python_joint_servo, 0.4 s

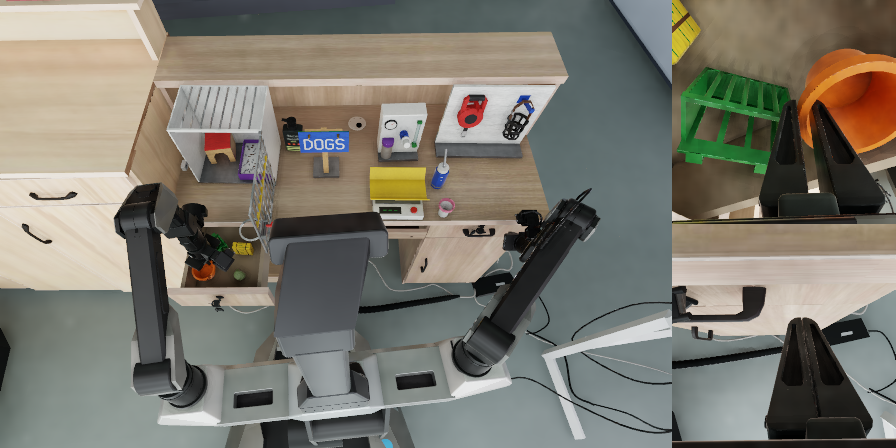R joints -45 155 -50 -61 32 -27, 336 -585 -41, 71 -7 -70, -9 -100 0, 0. L joints 2 148 -68 2 1 126, 348 342 -53, 2 0 -100, -83 56 -1, 7. Camera -109 -16 997, 46 -3 -89, -10 -100 -2
right.servo_j([-0.788, 2.709, -0.874, -1.060, 0.552, -0.474])
right.gripper.move(0.000)
left.servo_j([0.039, 2.581, -1.178, 0.027, 0.018, 2.206])
left.gripper.move(0.007)

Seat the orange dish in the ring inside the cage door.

left.servo_j([0.014, 2.504, -1.181, 0.119, 0.020, 2.003])
left.gripper.move(0.000)
